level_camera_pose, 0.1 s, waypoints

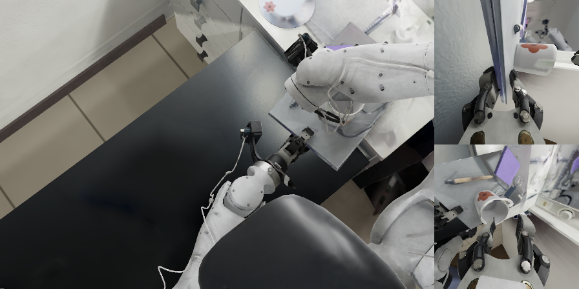R 287 1028 394, 42 84 33, 66 -54 53, 45. L 225 1192 312, 67 26 69, 18 -96 19, 18. Camera 1206, 0 97 23, 100 0 0
R572757349542584533566446553045 L556798328567526569518404519018

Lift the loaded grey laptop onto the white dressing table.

R571757347545582535564443552044 L557797330568525569518403518000
